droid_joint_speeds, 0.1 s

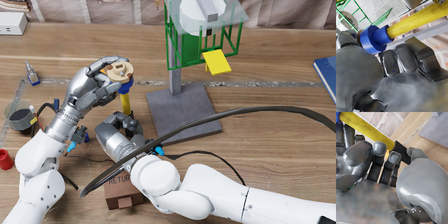R joints -16 -21 -80 -96 -134 17 31, 563 145 99, 96 -17 -21, -18 -98 -4, 19, tips -45 -146 237, -46 -176 237, -11 -127 172, 11 -127 167, 23 -134 139. L joints 36 14 14 -44 -47 -47 -53, 563 145 262, -9 -96 27, 100 -10 0, 53, tips -78 134 221, -79 202 222, -32 148 128, -13 150 125, 2 166 111. Camera -5 -6 892, 60 6 -80, 7 -100 -2

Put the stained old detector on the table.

[0.00, 0.00, 0.00, 0.00, 0.00, -0.01, 0.00, 1.00, 0.000, 0.000, 0.000, 0.000, 0.000, 0.000, 0.000, 0.000, 0.000, 0.000, 0.000, 0.000, 0.000, 0.000, 0.000, 0.24, 0.19, 0.04, -0.68, 0.14, 0.33, 0.43, 0.64, 0.000, 0.000, 0.000, 0.000, 0.000, 0.000, 0.000, 0.000, 0.000, 0.000, 0.000, 0.000, 0.000, 0.000, 0.000]
